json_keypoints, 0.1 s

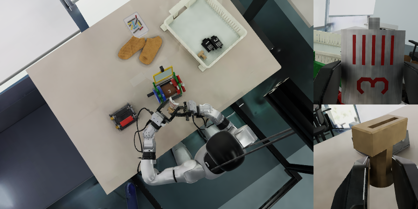R 271 54 106, 51 86 5, 84 -48 -23, 16. L 291 43 202, 29 -94 18, -95 -27 14, 50. Camera 188 191 1474, 11 -7 -99, -55 -84 0
{"right": {"points": [210.5, -49.7, 99.6, 256.0, 62.3, 109.6, 286.4, 44.9, 101.4]}, "left": {"points": [255.9, 156.2, 180.6, 257.2, 34.1, 207.2, 323.8, 52.7, 197.7]}}

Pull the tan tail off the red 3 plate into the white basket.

{"right": {"points": [209.6, -49.5, 100.7, 259.5, 59.9, 110.3, 280.5, 48.1, 104.6]}, "left": {"points": [255.9, 156.2, 180.5, 262.9, 35.6, 206.2, 318.1, 51.0, 198.4]}}
